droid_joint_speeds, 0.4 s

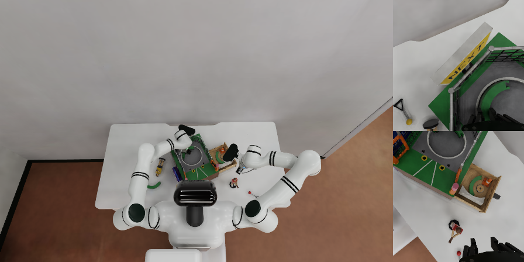R joints 67 41 -150 -122 -91 -63 198, 286 -238 253, 17 0 -98, 81 -57 14, 31. L joints -83 -101 151 46 100 66 -214, 438 79 128, 19 5 -98, -36 -93 -12, 16. Camera -129 -25 1441, 48 2 -88, -1 -100 -2

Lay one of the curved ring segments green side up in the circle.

[0.00, 0.00, 0.00, 0.00, 0.00, 0.00, 0.00, 0.47, 0.01, -0.01, -0.01, -0.06, -0.01, -0.03, 0.05, 0.50]
